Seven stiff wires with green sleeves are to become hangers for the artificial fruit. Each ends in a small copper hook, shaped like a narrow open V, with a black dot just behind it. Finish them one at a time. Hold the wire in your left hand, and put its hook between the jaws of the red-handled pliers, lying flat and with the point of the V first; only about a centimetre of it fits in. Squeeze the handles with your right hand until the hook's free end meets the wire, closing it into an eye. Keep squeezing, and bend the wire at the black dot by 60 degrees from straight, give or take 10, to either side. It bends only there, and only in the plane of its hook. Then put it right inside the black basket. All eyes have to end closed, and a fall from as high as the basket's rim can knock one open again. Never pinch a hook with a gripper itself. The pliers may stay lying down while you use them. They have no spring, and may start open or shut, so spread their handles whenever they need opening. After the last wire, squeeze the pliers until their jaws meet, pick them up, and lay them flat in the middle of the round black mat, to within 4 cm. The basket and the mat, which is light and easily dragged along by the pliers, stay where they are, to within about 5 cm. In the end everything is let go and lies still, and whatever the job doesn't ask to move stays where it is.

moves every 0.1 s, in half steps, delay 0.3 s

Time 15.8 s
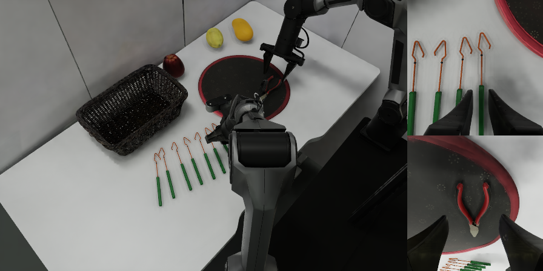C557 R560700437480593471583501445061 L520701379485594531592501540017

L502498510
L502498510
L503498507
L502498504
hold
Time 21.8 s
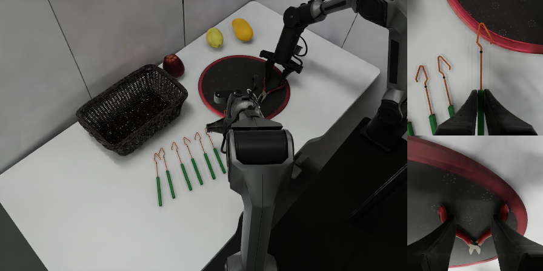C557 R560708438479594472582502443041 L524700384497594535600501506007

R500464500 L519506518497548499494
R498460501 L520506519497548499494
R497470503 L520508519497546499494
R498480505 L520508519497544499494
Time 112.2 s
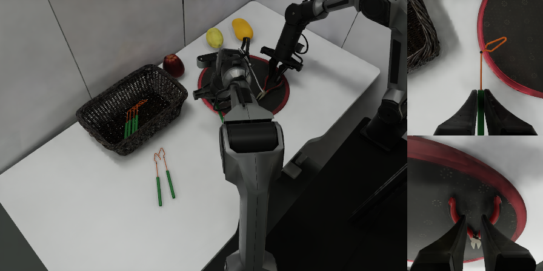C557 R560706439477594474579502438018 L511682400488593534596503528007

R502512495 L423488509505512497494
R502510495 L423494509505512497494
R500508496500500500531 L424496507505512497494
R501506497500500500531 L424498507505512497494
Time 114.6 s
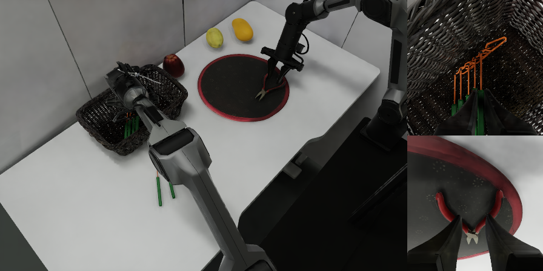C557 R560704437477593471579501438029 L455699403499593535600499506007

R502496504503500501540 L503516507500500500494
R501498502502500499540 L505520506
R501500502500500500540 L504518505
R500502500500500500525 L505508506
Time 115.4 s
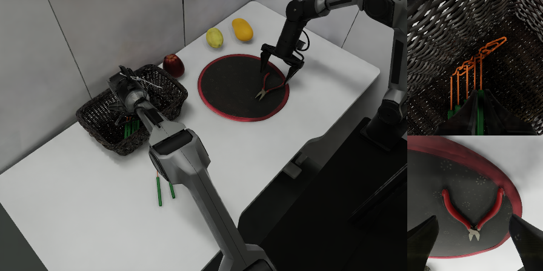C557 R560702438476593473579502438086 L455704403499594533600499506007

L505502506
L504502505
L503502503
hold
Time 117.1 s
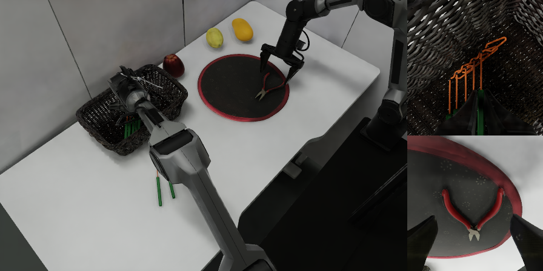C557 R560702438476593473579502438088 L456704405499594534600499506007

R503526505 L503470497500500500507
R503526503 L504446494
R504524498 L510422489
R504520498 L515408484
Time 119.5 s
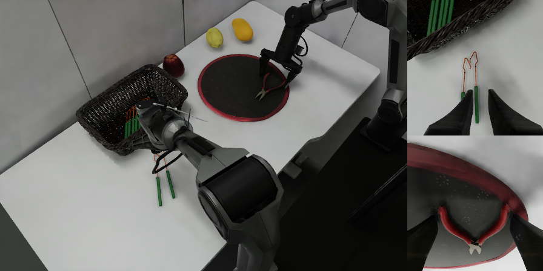C557 R560708439476594474578502438088 L480682360494594534597498523017

L497574497
L498568496
L500546496
L500540496
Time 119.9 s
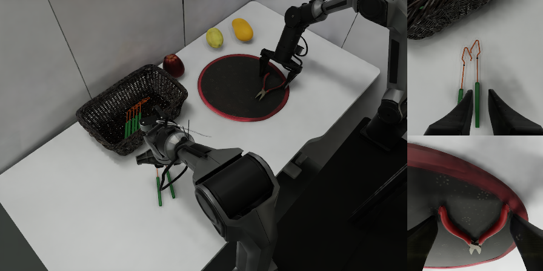C557 R560708439476594474578502438088 L480693357492594534597499525017

L500538496
L499538494
L501534493
L501530493
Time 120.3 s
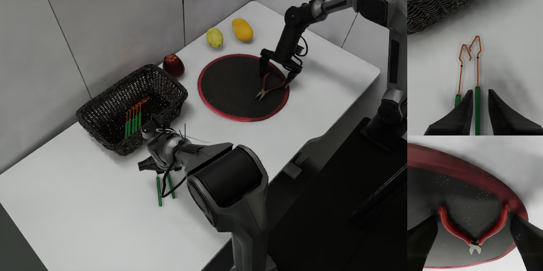C557 R560708439476594474578502438088 L480700357492594534597499525017

L501526493
L501524493
L501522493
L501524493
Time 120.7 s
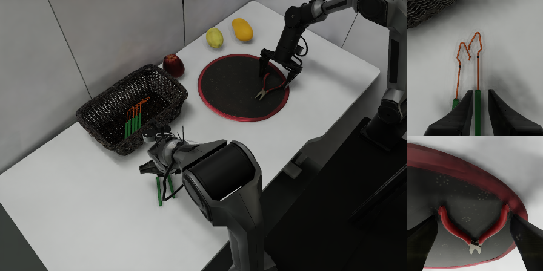C557 R560708439476594474578502438088 L480705357492594534597499525017

L501522493
L503516492
L502512490
L503508492
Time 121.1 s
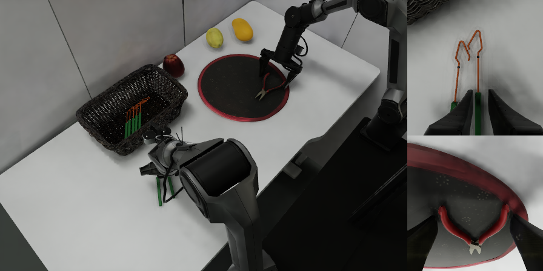C557 R560708439476594474578502438088 L480707357492593535597499525017

L503508492
L501508493
L501508493
L500504496
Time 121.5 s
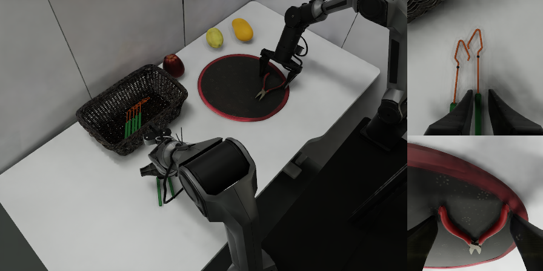C557 R560708439476594474578502438088 L480708357492593535597499525017

hold
hold
hold
L500500500500500500484
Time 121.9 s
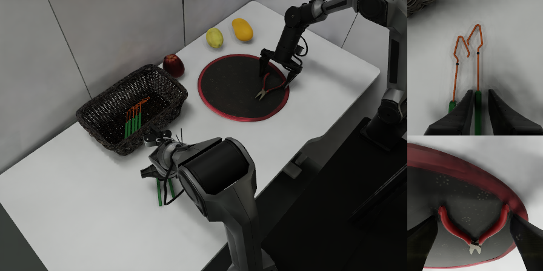C557 R560708439476594474578502438088 L480709356492594534597499525017

L500500500500500500484
L500500500500500500494
L500500500500500500494
L500500500500500500494
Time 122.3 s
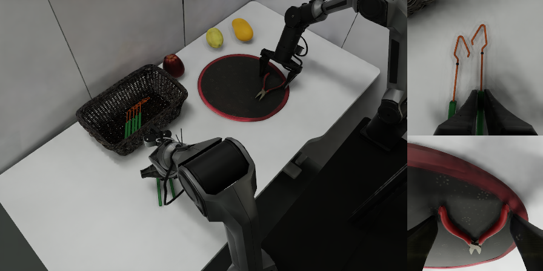C557 R560708439476594474578502438088 L480709356492594534597499525007

L500486500
L500472500
L517460514500512500494
L536452530500522500494
L553460548501532502494
L566470558501540502494
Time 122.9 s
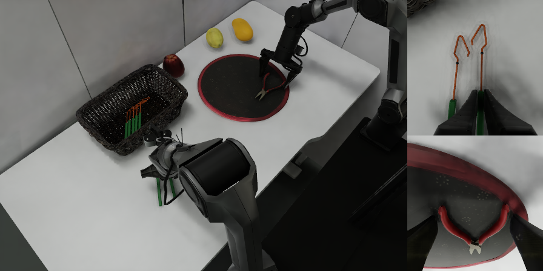C557 R560708439476594474578502438088 L481708356492594534597499525007

L571478560501544502494
L571484560501544502494
L573492559500544500494
L576496560499542498494
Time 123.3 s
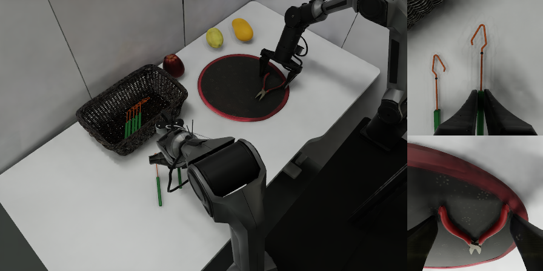C557 R560708439476594474578502438088 L489703363498594535600499509007

L576498560499542498494
L576498560499542498494
L575498558499542498494
L575498558499542498494
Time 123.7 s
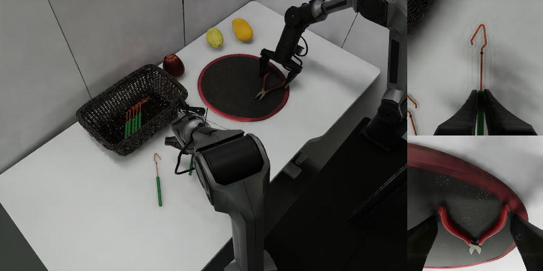C557 R560708439476594474578502438088 L500702372505594535599500485007

L577500557499540498494
L577500557499540498494
L577500557499538498494
L575502558499538498494
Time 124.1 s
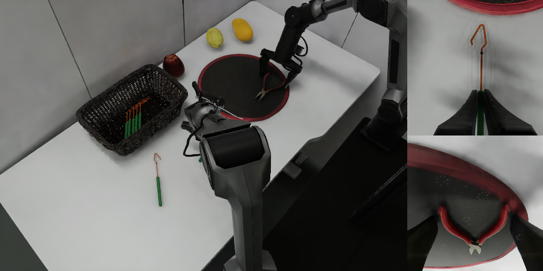C557 R560708439476594474578502438088 L511703381513594532593500463007

L572504555499532498494
L567508555499528498495
L558510550499516498495
L550510545499508498495
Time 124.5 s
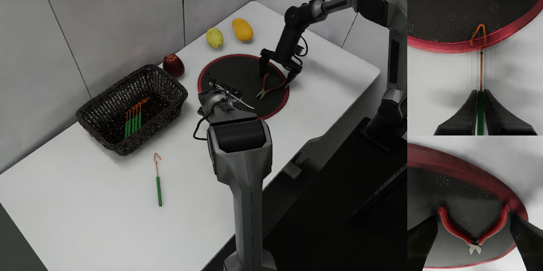C557 R560708439476594474578502438088 L522705390520594529583500444007

L534506531
L528500527
L524496524
L524492524
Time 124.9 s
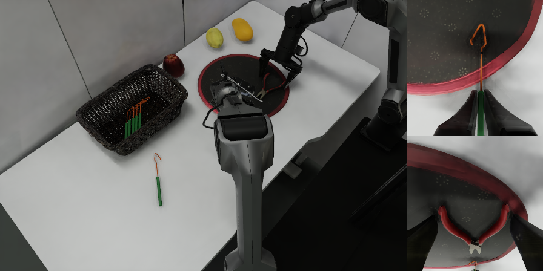C557 R560708439476594474578502438088 L530707398523593527578499437007

L523494522
L521494517
L518494516
L515494513
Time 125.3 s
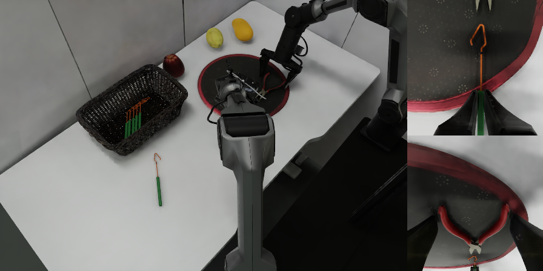C557 R560708439476594474578502438088 L533708402523593527578499437007

L517494512
L517496512
L515496509
L511496504
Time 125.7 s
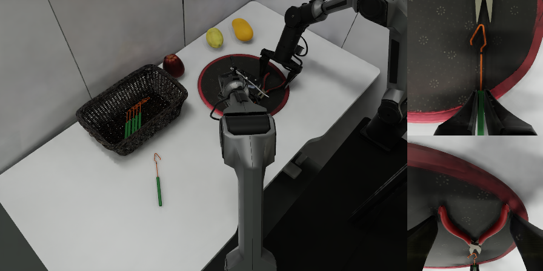C557 R560708439476594474578502438088 L535708405523593527578499437007

L507494501
L507496501
L506496499
L504496500
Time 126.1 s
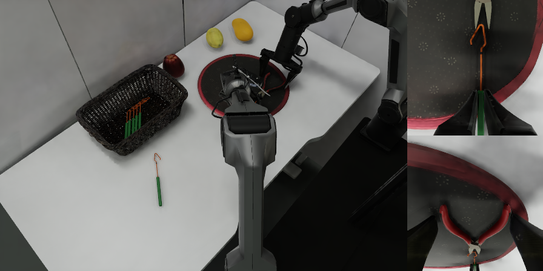C557 R560708439476594474578502438088 L536708406523593527578499437007

hold
L499496503
hold
hold
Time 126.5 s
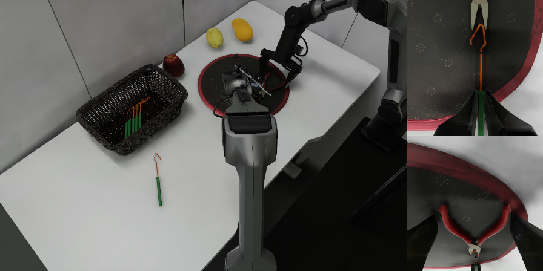C557 R560708439476594474578502438088 L537708406523594526577498437007

hold
hold
R500500500500500500460
R500500500500500500460
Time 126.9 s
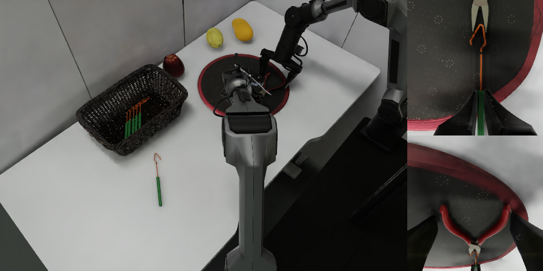C557 R560708439476594474578502438088 L537707406523594526577499437007

R500500500500500500474
R500500500500500500486
R499500498500502500486
R499500498500502500486
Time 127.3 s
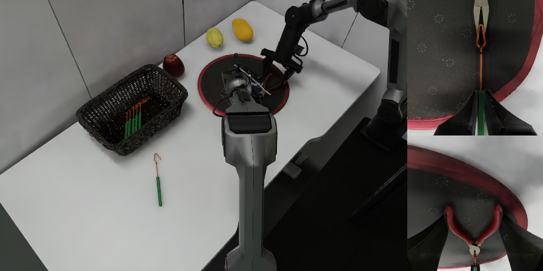C557 R560708439476594474578502438062 L537707406523594526578499437007

L505500497500492500495
L508500494500482500495
L514500491500468500495
L517500490500458500495
L520500491500452500495
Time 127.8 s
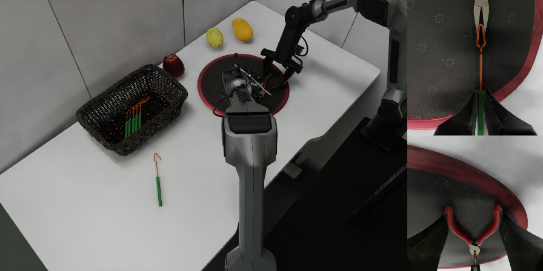C557 R560708439476594474578502438062 L537707406523594526578499438007

L520500491500450500495
L521500493502450499495
L522500494502450499495
L522500494503450501495
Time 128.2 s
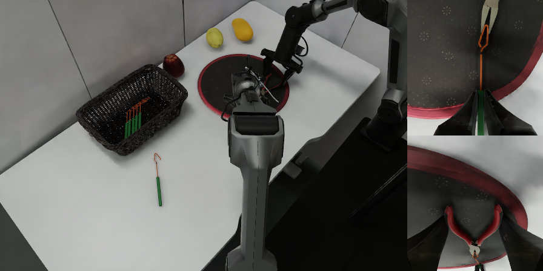C557 R560708439476593474578502438062 L540707405516594530590499457007

L522500496503450501495
L523500498503452501495
L522500499503454501494
L513500500500468500494
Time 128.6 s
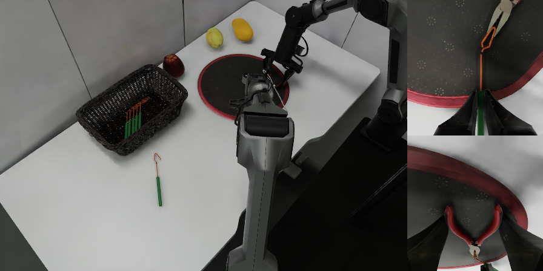C557 R560708439476594474578502437062 L543707404506594533599499484007

L512500501500470500494
L512500503500468500494
L514500502501470502494
L514500502501468502494
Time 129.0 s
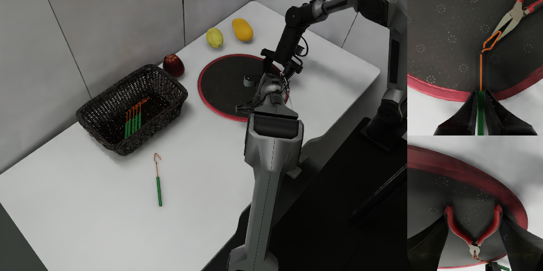C557 R560708439476594474578503438062 L546707404498594534600500507007

L515500504501466502494
L512500503501472502494
L507500501501482502494
L503500501501494502494
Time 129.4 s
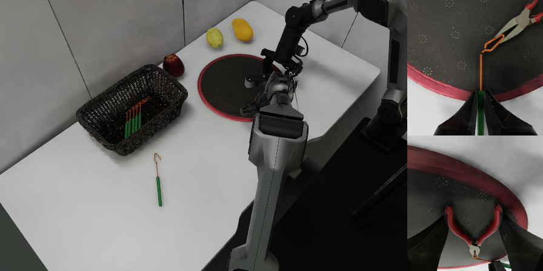C557 R560708439476594474578502437062 L548707405491594533597500525007

hold
hold
hold
R500500500500500500514 L500500500
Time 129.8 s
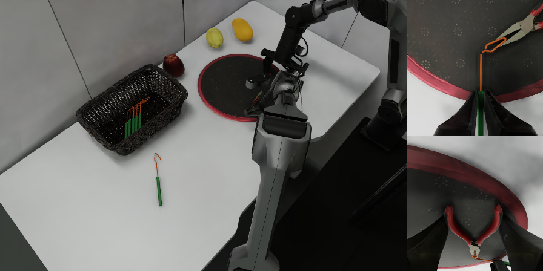C557 R560708439476594474578503438062 L549707405488594532594501534007

R501500502500500500513 L499500498
R501500502500498500509 L491490489
L485478481
R499480503 L480452476
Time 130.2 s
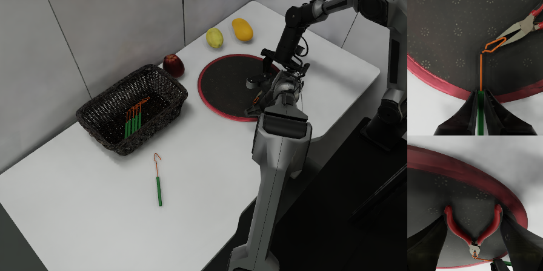C557 R560708439476594474578502437069 L549707405487594532594501534007

R499460503 L477428478
R498458501 L465420481
R497460503 L457420483
R495474504 L442434485497504499494
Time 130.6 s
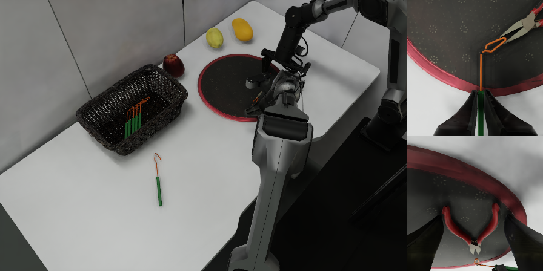C557 R560708439477593473578501437074 L548703403487594533594501534007

R495482504 L431446488499506498494
R495486504503498503460 L421456495501510497494
R494486505503498503460 L417462496501510497494
R494498505503498503460 L416470499500512500494
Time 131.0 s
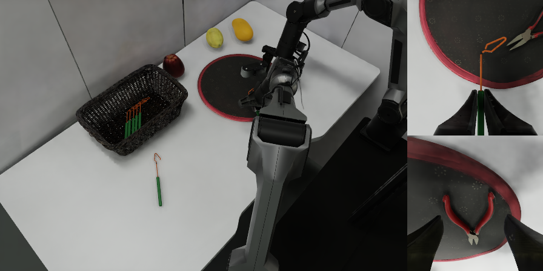C557 R560704438477593472578500437074 L541691401487593533595502532007

R495508504503498503478 L416472499502512499494
R495516504503498503490 L417474501502512499494
R496522506 L416472504504512498494
R499526503 L415472506505512497494
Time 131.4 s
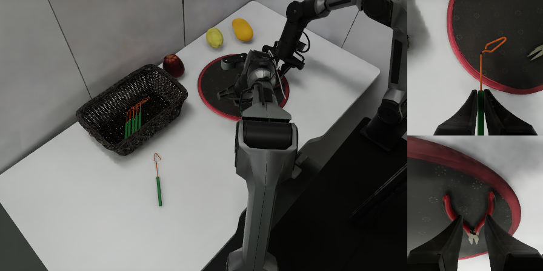C557 R560704438477593472578501437023 L527685402488593535596502527007

R500526500 L415472506505512497494
R499520498 L415474506505512497494
R497516499 L415476506505512497494
R497510499 L415480506505512497494
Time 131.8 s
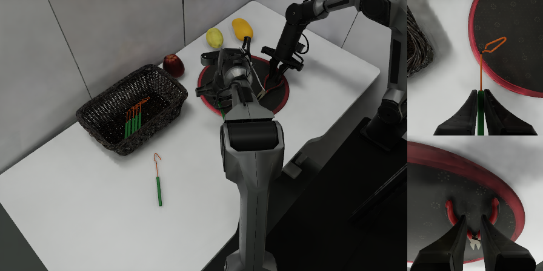C557 R560706439477594474578502437018 L513682402490593536598502521007

R497508499 L415488506505512497494
R497504499 L415494506505512497494
L415496506505512497494
R499504498501500502532 L415498506506512499494
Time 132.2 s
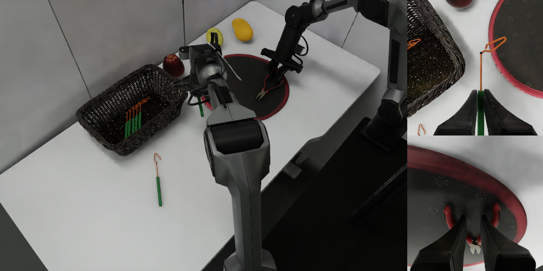C557 R560708439477594474578502437018 L499678403493592539599501515007

R499504498501500502532 L415498506508512498494
R500502500500500500518 L413500507507512497494
R500500500500500500506 L413502507507512497494
R500500500500500500506 L413506507507512497494
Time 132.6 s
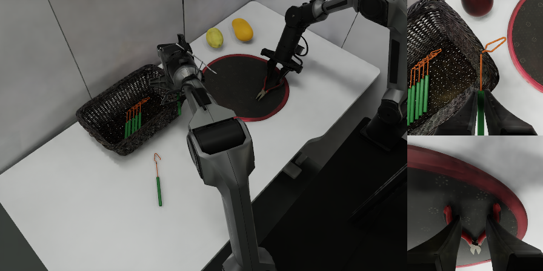C557 R560708439476594474578502437037 L485678405495591542600501509007

R500500500500500500506 L416510508505512497494
R500500500500500500506 L420520508505512497494
R500500500500500500506 L425530508503512497494
R500500500500500500486 L449550508498508496494
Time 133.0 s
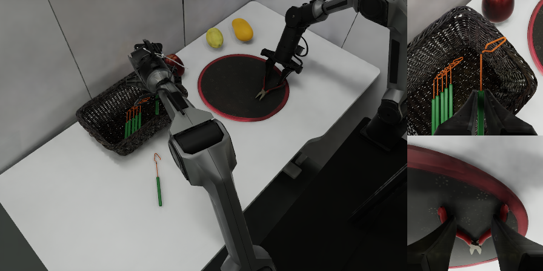C557 R560708439476593474578503437043 L470678406498589545600501503007

R500500500500500500486 L470566507496506495494
R500486500500500500490 L487570506494502496494
R500472500 L496564506495502498494
R500472500 L497540503
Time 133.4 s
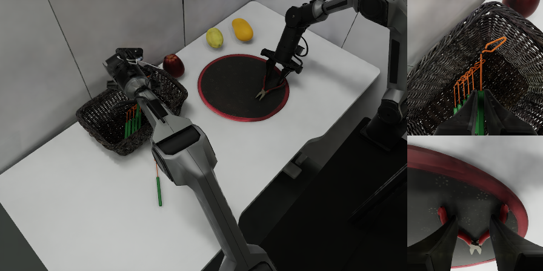C557 R560708439476593474578503437035 L458685407500589545600501498007

R500468500 L494530507500502500494
R499470503 L494530507
R498470505 L495530504500500500494
R498476505 L495528504
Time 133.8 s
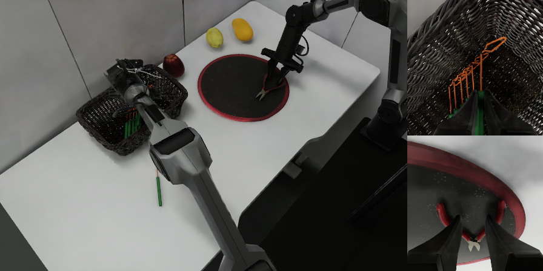C557 R560707438476593473578502437029 L458694407503591541600498498007

R498482505 L495524504501500502494
R500486504 L497522503
R500486504 L499522503498500501494
R500486504 L499522503
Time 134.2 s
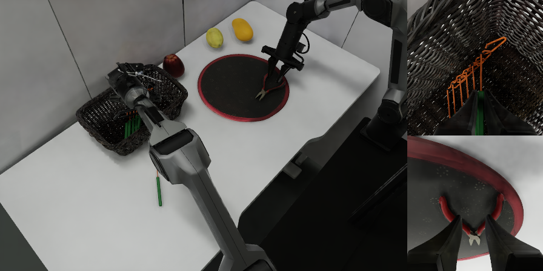C557 R560704438476593473578502437029 L457699408503591540600498497007

R500486504 L499520503
R500488504 L498514501
R499492503502500499540 L497506503
R498496501500500500540 L497504503
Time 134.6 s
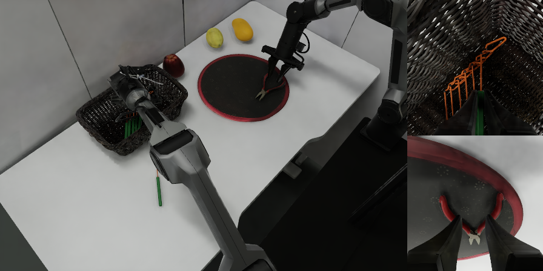C557 R560704438476593473578502437029 L457702408502592539600499497007

R500500500500500500540 L496504502
R500500500500500500525 L496504502
R500500500500500500512 L496504502
L496504502
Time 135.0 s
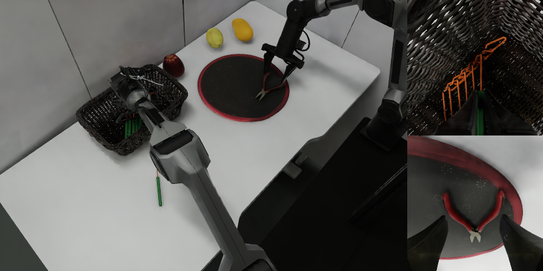C557 R560703439476593474578502437069 L457703408502592539600499497007

L498504501
hold
hold
hold
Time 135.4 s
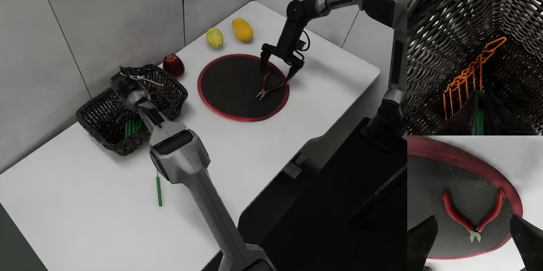C557 R560703439476593474578502437087 L457703408502592539600499497007

hold
hold
hold
hold
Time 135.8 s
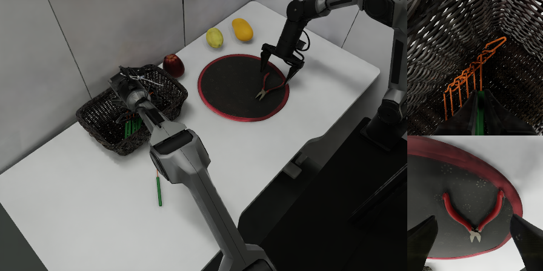C557 R560703439476593474578502437087 L457703408502592539600499497007

hold
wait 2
R500510500 L500500500498500501514
R501518502500498500500 L500498500498500501510
R501524502 L503472497500500500507
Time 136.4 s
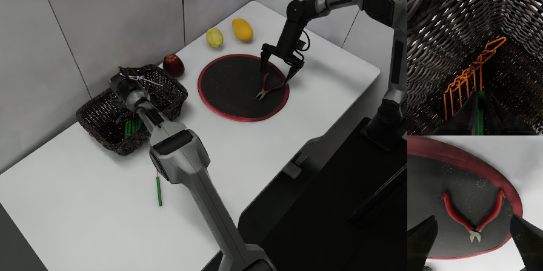C557 R560703439476593474578502437087 L457703408502592540600499497007

R501530502 L505436496
R503530501 L510410489
R504530498 L517394484
R503524497 L528392474504500500500
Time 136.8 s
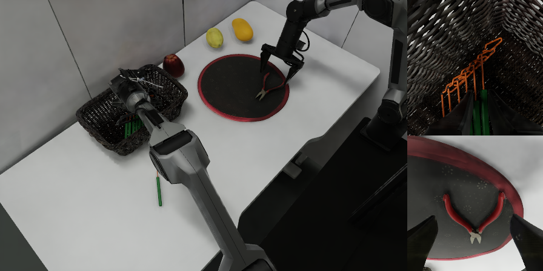C557 R560703439476594474578503438087 L457705408502592539600499497017

R503522497 L536402464506500499500
R501518497 L544418453506500499500
R503516497 L548428451510500502500
R503514497 L547440443508498503500
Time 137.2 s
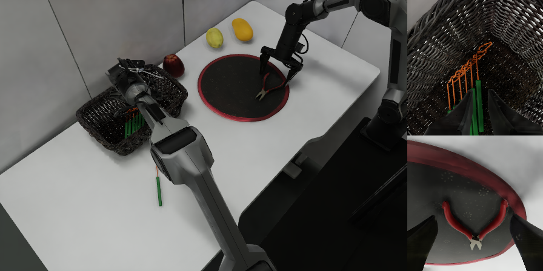C557 R560706439476594474579503438087 L460692405502592540600499497017

R503512497 L542450439505498502500
R503512497 L538460434501496502500
R503512497 L533470428498494501500
R501510497 L525478425496492502500
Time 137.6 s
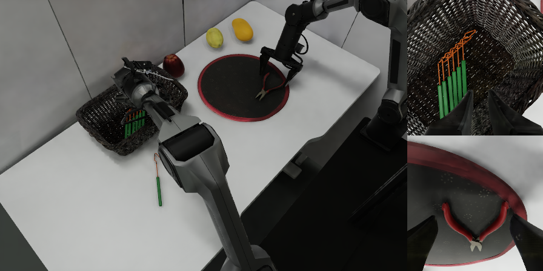C557 R560706439476594474579503439087 L467685395502591542600498498017

R502506499 L519484421495492503500
L512488420493492503500
L508492417493490503500
L504494417495490503500
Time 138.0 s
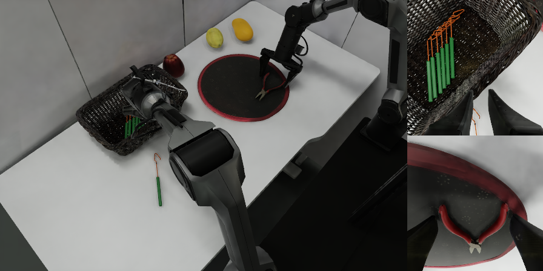C557 R560708439476594474579502438087 L473683383502592540600497500017

L502498418495488504500
L495502418497488503500
L490506421500490504500
L486514427502490504500
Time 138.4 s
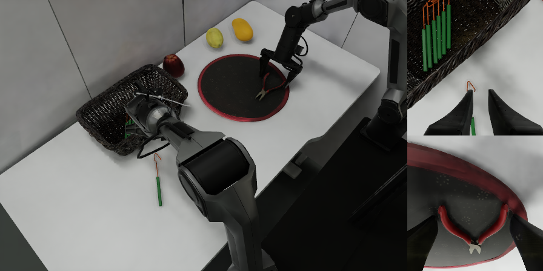C557 R560708439476594474579502438087 L475685370501594535600497505017

L486522432502492504500
L492534453503494503500
L494544472
L495546489
